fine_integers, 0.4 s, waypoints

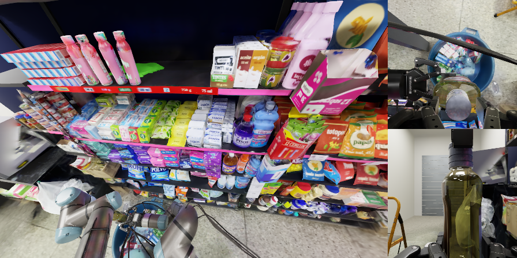R 170 577 802, -7 100 0, 100 7 0, 53. L 168 584 930, 0 0 -100, -8 100 0, 56. Camera 80 -16 1773, 69 16 -70, 15 -99 -8
17040,57658,80212,-11658,-12413,-11572,5261,16788,58384,93030,1192,-31386,18,5625

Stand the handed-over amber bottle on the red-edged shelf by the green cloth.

17007,57648,80254,-11629,-12413,-11579,1360,15729,58275,99178,1200,-31376,49,5574
